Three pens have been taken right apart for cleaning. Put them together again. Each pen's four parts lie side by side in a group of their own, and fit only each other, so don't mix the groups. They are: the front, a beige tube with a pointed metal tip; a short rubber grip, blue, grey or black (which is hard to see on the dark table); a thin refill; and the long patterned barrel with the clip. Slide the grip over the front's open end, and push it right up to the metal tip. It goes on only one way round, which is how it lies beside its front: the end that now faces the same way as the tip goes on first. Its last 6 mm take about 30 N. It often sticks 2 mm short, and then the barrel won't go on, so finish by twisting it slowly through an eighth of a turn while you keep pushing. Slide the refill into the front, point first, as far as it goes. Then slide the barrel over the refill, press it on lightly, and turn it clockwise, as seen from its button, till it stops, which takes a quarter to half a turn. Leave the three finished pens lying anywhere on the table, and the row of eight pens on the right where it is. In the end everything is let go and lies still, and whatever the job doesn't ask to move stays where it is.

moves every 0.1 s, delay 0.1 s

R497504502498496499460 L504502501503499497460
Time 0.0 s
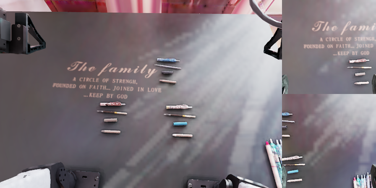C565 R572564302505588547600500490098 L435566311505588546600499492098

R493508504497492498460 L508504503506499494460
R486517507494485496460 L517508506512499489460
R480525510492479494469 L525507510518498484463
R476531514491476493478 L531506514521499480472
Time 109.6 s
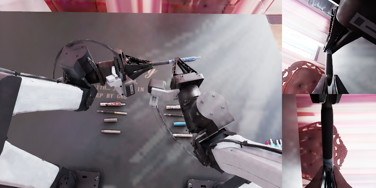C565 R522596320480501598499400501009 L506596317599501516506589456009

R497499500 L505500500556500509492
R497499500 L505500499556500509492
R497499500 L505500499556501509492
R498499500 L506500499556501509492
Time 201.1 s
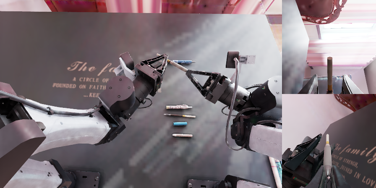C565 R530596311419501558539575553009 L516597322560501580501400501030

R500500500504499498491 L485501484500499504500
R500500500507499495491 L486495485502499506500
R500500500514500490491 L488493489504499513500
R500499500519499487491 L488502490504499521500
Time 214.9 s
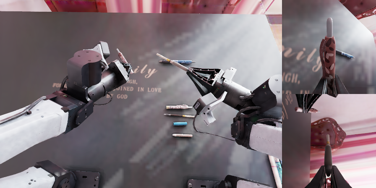C565 R531596311419501558508401513009 L488611327548546575570429500009

L521458515508494464492
L521457514508495464492
L521457512508496464492
L521456510508497464492
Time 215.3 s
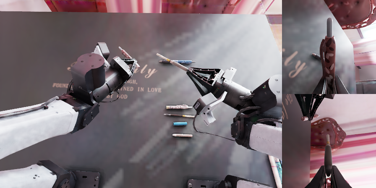C565 R531596311419501558508401513009 L493609330552533578548412505009

L520457508508498465492
L518457507508499467492
L515458505508500471492
L514460503508500476492
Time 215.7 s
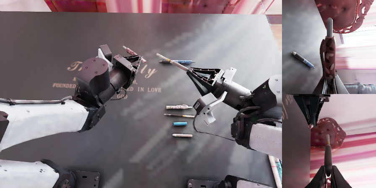C565 R531596311419501558508401513009 L497607332556520580523403508009

L514462500508500481492
L514466499508501484492
L513469499507500486492
L508472501507499489492
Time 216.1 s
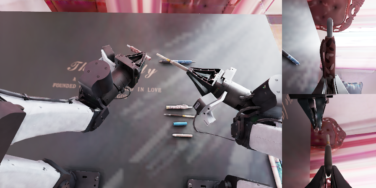C565 R531596311419501558508401513009 L501603332559512580510401508009

L505472501507499491492
L503473502508499493492
L502474502508499494492
L503475502508499494492
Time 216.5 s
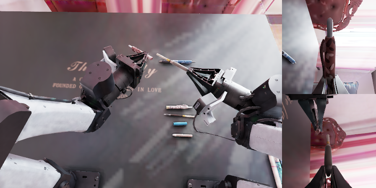C565 R531596311419501558508401513009 L502603332560510580506400508009

L503476502507499494492
L503478502506499495492
L502483502505500496492
L501486502504500497492
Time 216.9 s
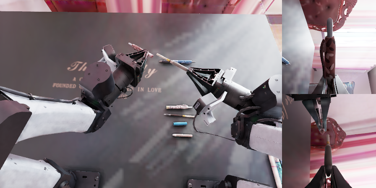C565 R531596311419501558508401513009 L502600332559505580503400504009

L501489502503500498492
L501493501
L500496501
hold
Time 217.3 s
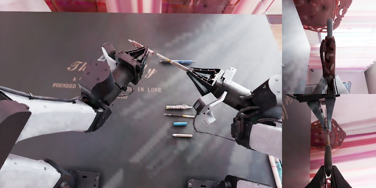C565 R531596311419501558508401513009 L503597332559502581501400502009

hold
hold
hold
hold
